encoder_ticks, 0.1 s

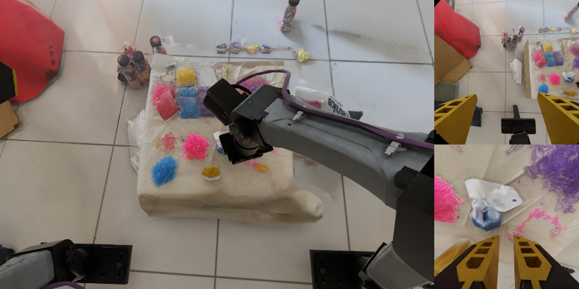R joints 46 114 78 -52 0 28, 259 -47 30, 3 3 -100, 31 -95 -2, 17. L joints 13 76 98 -82 5 12, 274 356 312, 50 2 -87, 0 -100 -2, 93. Camera 89 1 610, 31 2 -95, 2 -100 -1
2567,3340,2937,1453,2051,2361,17,2192,2914,3158,1111,2106,2179,93

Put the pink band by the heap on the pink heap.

2571,3359,2939,1447,2051,2365,17,2192,2914,3158,1111,2106,2179,93
